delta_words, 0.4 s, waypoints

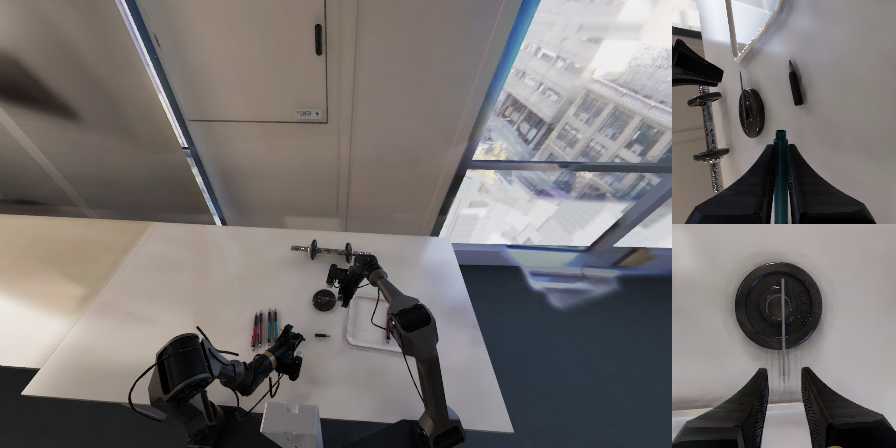R 30 887 508, -31 95 4, 19 2 98, 26. L -118 885 341, 49 55 68, -22 83 -52, 9. Camera 952, 1 71 71, 100 -1 0

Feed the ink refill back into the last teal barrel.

R left 3 up 1 near 1 tipleft 1 close 1 L right 2 up 2 away 1 tipright 1 close 9
